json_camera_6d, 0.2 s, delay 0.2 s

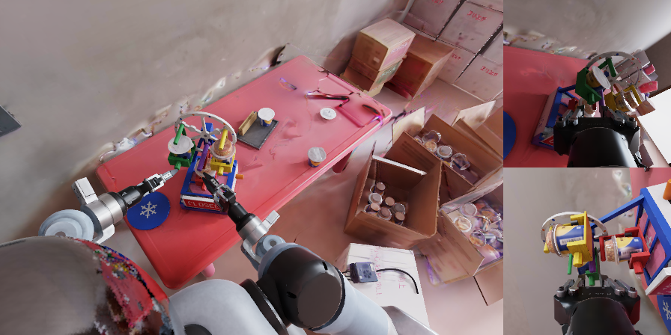R -139 30 803, -67 -70 22, -26 51 82, 29. L -234 16 778, 52 -41 75, 70 -31 -65, 32. Camera 883, 0 -55 -83
{"right": {"position": [-0.139, 0.030, 0.803], "rotation": [0.693, -0.496, 0.524, -0.258, 0.508, 0.822], "gripper": 0.029}, "left": {"position": [-0.234, 0.016, 0.778], "rotation": [-0.496, -0.860, -0.123, 0.698, -0.311, -0.645], "gripper": 0.032}}

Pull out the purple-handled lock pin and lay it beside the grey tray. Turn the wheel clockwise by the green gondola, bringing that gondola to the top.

{"right": {"position": [-0.142, 0.025, 0.804], "rotation": [0.691, -0.495, 0.526, -0.258, 0.510, 0.820], "gripper": 0.030}, "left": {"position": [-0.232, 0.013, 0.782], "rotation": [-0.496, -0.860, -0.124, 0.699, -0.310, -0.645], "gripper": 0.032}}
